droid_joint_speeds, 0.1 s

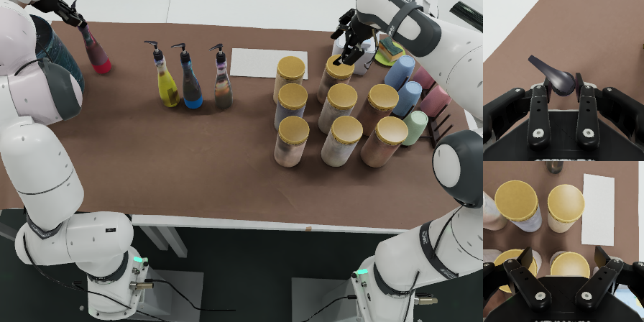R joints 11 0 -3 -111 27 120 -95, 581 -221 261, 11 42 -90, 99 4 13, 88. L joints 6 24 16 -83 -36 111 85, 705 580 224, 29 -36 -89, -76 -65 1, 34. Camera -196 18 1077, 44 2 -90, 5 -100 0

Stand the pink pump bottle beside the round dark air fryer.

[0.00, 0.00, 0.00, 0.00, 0.00, 0.00, 0.00, 0.00, 0.00, 0.01, 0.00, -0.06, -0.03, 0.06, 0.04, 1.00]
